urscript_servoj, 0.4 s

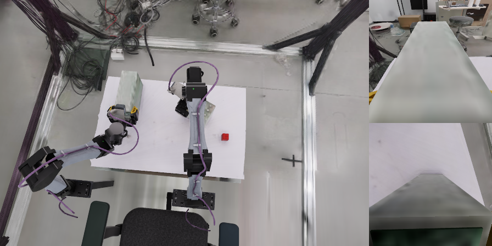R joints 6 123 127 -83 -8 -57, 443 -239 180, 18 16 -97, 89 -44 9, 93. L joints -45 107 50 36 -42 -15, 407 64 118, 96 0 -28, -1 -100 0, 81. Camera 118 -255 1075, 24 2 -97, 9 -100 0
servoj([0.1075, 2.1418, 2.2099, -1.4448, -0.1449, -0.9976]) # right
rq_move(0) # right
servoj([-0.7847, 1.8673, 0.8665, 0.6215, -0.7393, -0.2581]) # left
rq_move(32) # left

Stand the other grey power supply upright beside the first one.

servoj([0.1114, 2.1406, 2.1944, -1.4268, -0.1238, -0.9831]) # right
servoj([-0.7825, 1.8561, 0.8656, 0.6047, -0.6583, -0.2314]) # left
rq_move(134) # left
